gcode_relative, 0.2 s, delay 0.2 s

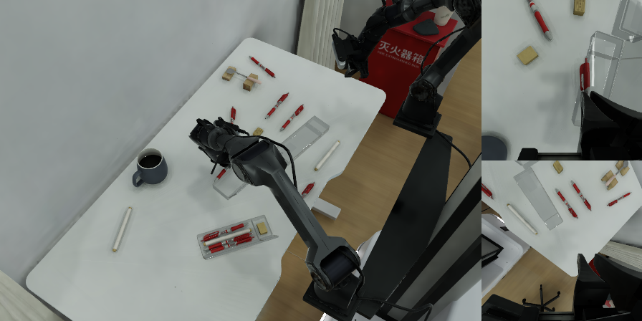R 231 -338 217, 25 -4 -97, 67 -71 20, 23. L 429 52 57, -13 -32 -94, -99 1 14, 10. Camera -26 742 1232, 30 -50 -82, -86 -51 0

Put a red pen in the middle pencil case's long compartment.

T1 G91 G1 X0.0 Y0.0 Z0.0 A0.0 B0.0 C0.0 S23.8
T2 G91 G1 X-4.9 Y-1.8 Z-2.5 A-1.1 B0.4 C-2.8 S0.0
